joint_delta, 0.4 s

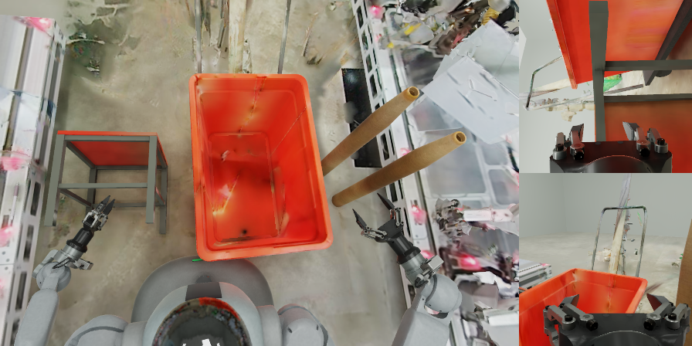R joints -131 49 118 112 71 -19 -58, 319 -470 688, 87 46 -17, 47 -88 0, 96. L joints 100 -44 -39 -93 61 -27 -36, 407 332 366, 86 -51 1, 0 -1 -100, 57. Camera 153 1 1533, 29 -17 -94, -5 -98 17

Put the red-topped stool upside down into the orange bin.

R500500500500500500500501 L403526557540465502534501
